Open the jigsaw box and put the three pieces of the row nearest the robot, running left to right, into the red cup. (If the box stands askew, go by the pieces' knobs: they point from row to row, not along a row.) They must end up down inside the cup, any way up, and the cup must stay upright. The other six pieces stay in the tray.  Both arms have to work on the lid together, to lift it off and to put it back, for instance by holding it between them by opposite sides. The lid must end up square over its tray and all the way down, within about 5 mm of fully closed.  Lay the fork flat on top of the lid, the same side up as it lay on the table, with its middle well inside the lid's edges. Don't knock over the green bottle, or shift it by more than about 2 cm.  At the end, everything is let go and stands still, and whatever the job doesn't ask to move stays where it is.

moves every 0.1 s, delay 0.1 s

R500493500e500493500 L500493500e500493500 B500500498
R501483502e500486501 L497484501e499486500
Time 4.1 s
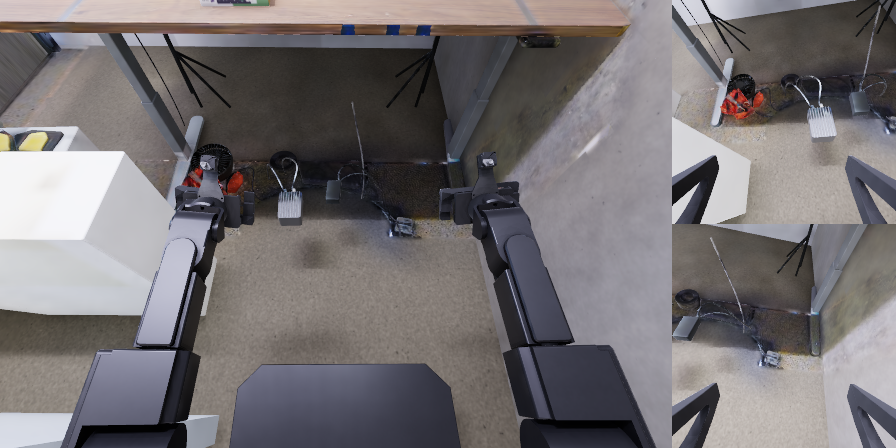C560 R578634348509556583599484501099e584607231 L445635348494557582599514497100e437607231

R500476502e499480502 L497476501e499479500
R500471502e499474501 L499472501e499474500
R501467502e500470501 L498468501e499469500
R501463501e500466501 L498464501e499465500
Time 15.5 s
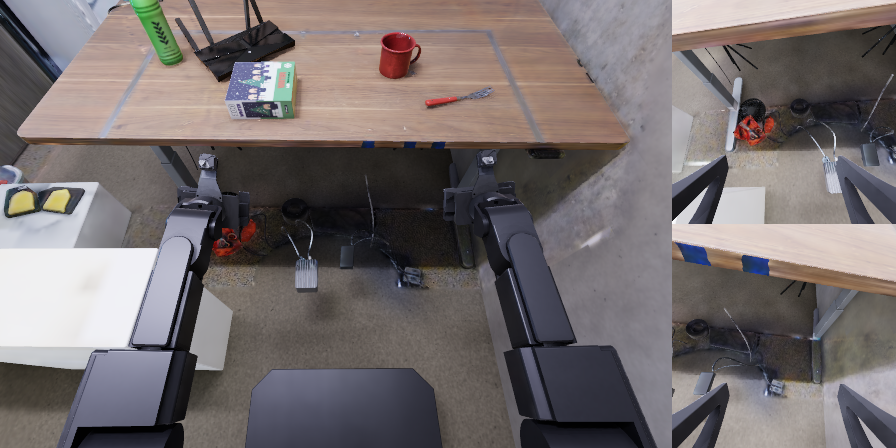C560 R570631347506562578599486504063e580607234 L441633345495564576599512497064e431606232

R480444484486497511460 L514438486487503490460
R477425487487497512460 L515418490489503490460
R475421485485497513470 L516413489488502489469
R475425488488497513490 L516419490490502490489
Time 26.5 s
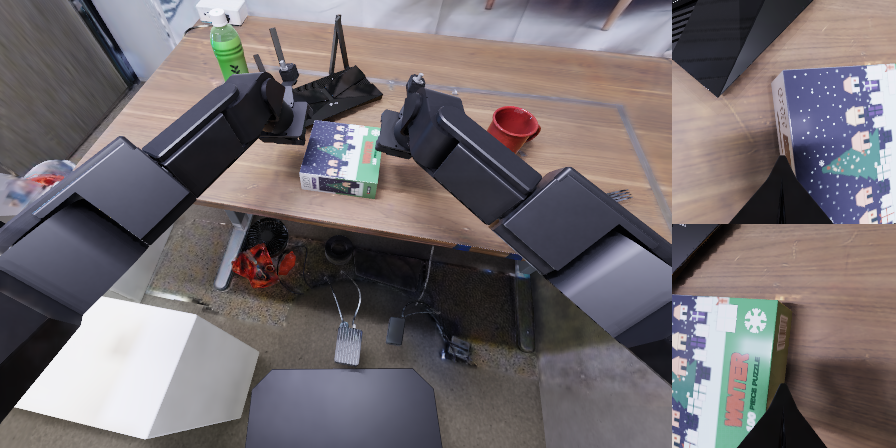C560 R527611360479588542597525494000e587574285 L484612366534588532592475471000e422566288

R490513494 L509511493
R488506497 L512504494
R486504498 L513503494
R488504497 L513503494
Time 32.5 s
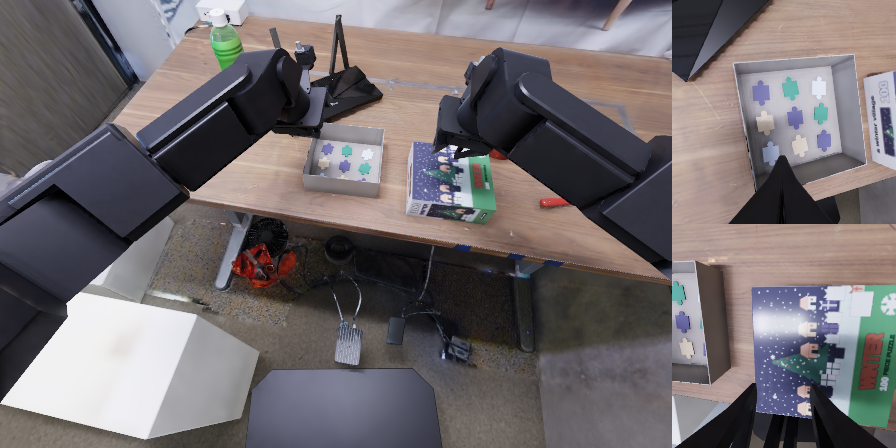C560 R546597346489597521598515485041e604557287 L489597359534589530592475470000e419561290

R439498509491499493500 L429501510
R438500510491500494500 L444503508499497501500
R438502509491500494500 L455504505498496502500
R446505508492500494500 L474503502499497501500
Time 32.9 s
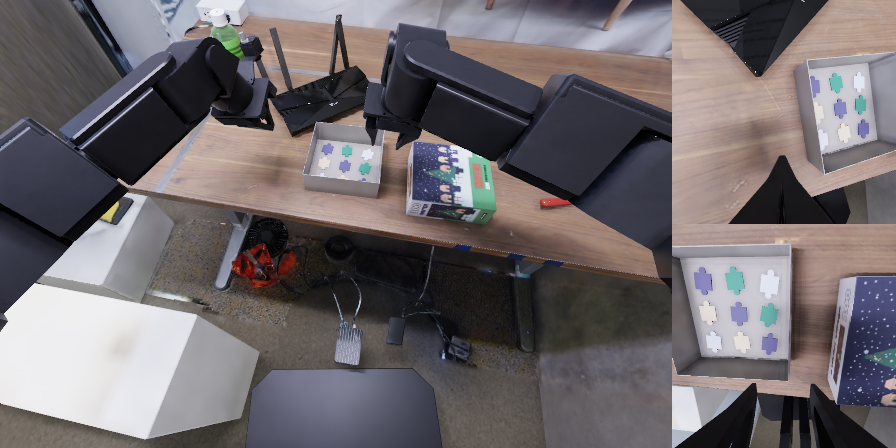C560 R520595349494599508599507485041e581548304 L469596362535589530592474469000e406557285

R454508510494501494500 L484502501
R475527505495502496500 L488501499
R494541503497502496500e479509498 L488501499
R507550499497503498500e492515495 L488501499
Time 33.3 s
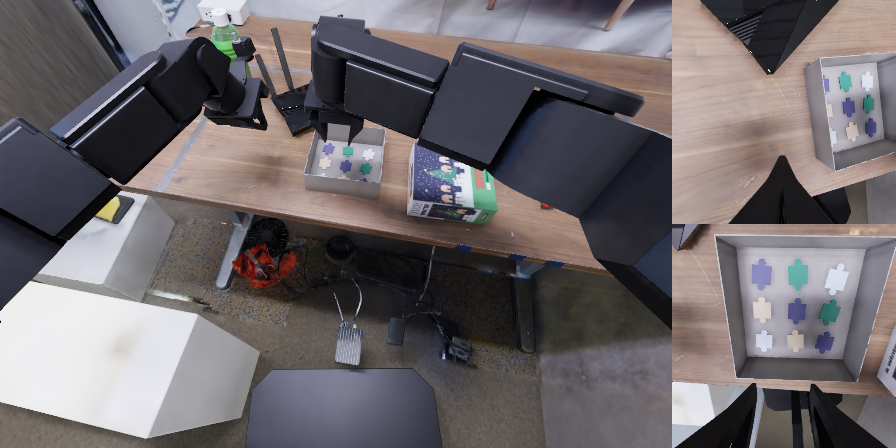C560 R501598353497600502599503486041e559543309 L466596362535589530592474470000e405556284

R512554498498502496500 L490502499e493494498
R506546492496501498500 L495502499e495494500
R501536492 L496501499
R499519495 L500497501
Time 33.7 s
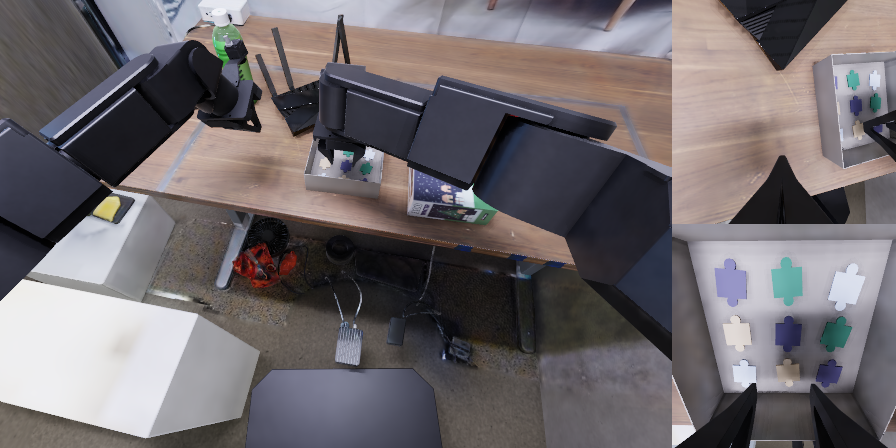C560 R504614354500600501599500484041e557548307 L464598362535589530592473472000e403555283

R500510495 L501497501
R500506496 L501498501
R500506495 L500498501
R500506495
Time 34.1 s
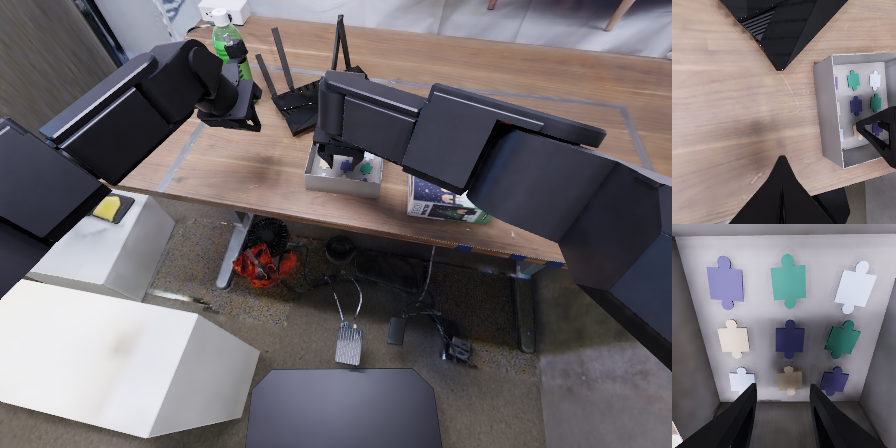C560 R504616354500600501599500483041e556550307 L464597362534589530592474472000e403555283

R499506495
R499505495
R499503497
hold
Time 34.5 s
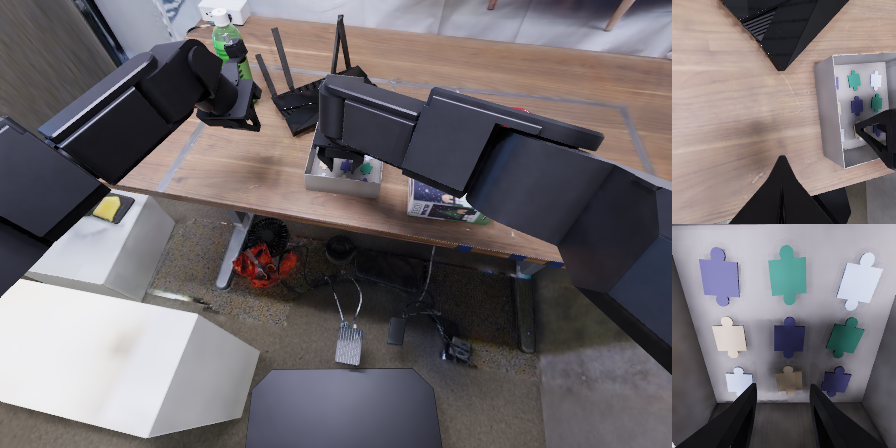C560 R504618353500600500599500483041e556551306 L463597362534589530592474472000e403555283

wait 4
R503501496
R506502493501499500500
R505506494
R507510499
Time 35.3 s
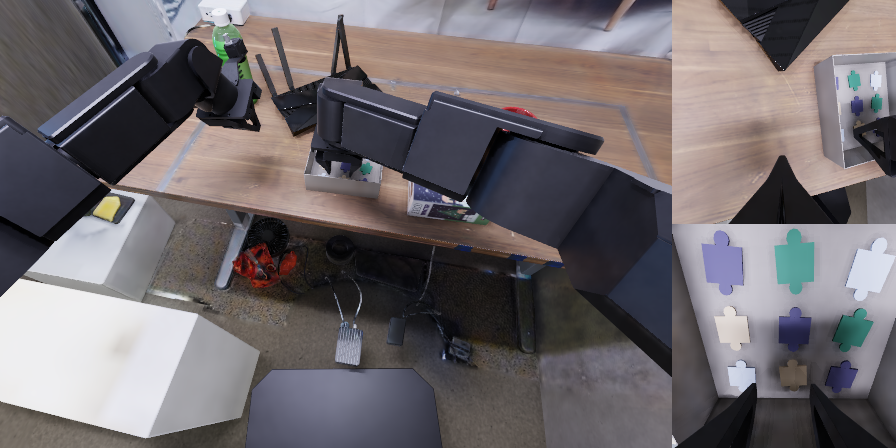C560 R503618351499600500599501484041e556552306 L463597362534589530592474472000e403555283

R506512503e499499501
R505512503e497498501
R508510503
R505508503
